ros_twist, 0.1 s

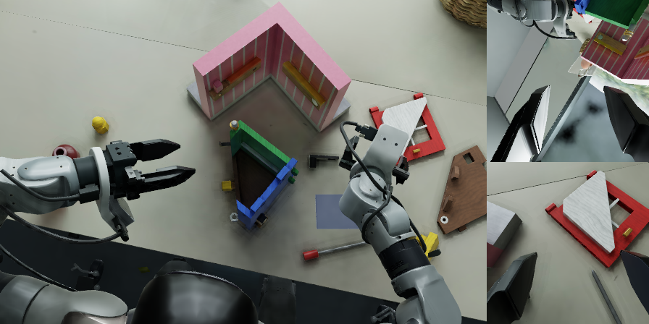R 378 -216 45, 72 -21 -66, -26 -97 2, 79. L 231 85 278, 45 -81 -38, 64 59 -50, 50. Camera 77 -32 936, 25 5 -97, 20 -98 0

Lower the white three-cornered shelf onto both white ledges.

right_twist: {linear: {x: 0.072, y: -0.044, z: 0.012}, angular: {x: 0.08, y: 0.06, z: -0.04}}
right_gripper: {position: 0.080}
left_twist: {linear: {x: 0.000, y: 0.000, z: 0.000}, angular: {x: 0.00, y: 0.00, z: 0.00}}
left_gripper: {position: 0.051}
